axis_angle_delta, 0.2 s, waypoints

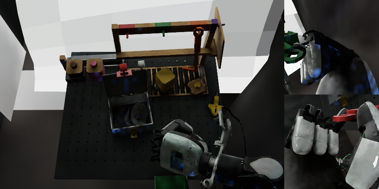R 349 -101 170, 16 5 -99, -15 -99 -8, 17, tips 52 100 73, 53 57 77, 28 80 14, 41 79 -2, 54 79 -14. L 162 -78 25, 100 -4 2, -4 -100 1, 18, tips 39 -95 72, 39 -51 74, 23 -73 15, 37 -72 0, 53 -72 -12. Camera 147 -12 851, 43 0 -90, -4 -100 -2

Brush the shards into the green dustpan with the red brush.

right position: 1.4 0.1 0.6; rotation: 0.14 0.36 0.92 0.5; gripper: 0.0; thumb: 0.0 0.0 0.0; middle: 0.0 0.0 0.0
left position: 2.3 0.8 1.6; rotation: 0.02 0.56 0.83 4.0; gripper: 0.0; thumb: 0.0 0.0 0.0; index: 0.0 0.0 0.0
